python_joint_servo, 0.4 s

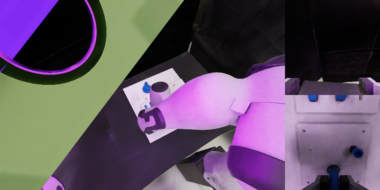R joints 58 21 -35 -151 39 153 39, 350 -146 48, -19 1 -98, -12 -99 1, 15. L joints 1 -39 0 -158 2 177 45, 463 259 495, 85 2 -53, 1 -100 -2, 78. Camera 197 71 813, 39 -26 -89, -55 -83 0
right.servo_j([1.019, 0.361, -0.617, -2.642, 0.675, 2.662, 0.678])
right.gripper.move(0.015)
left.servo_j([0.022, -0.682, 0.001, -2.765, 0.037, 3.094, 0.777])
left.gripper.move(0.078)

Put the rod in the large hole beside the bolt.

right.servo_j([1.023, 0.349, -0.627, -2.645, 0.669, 2.660, 0.677])
right.gripper.move(0.002)
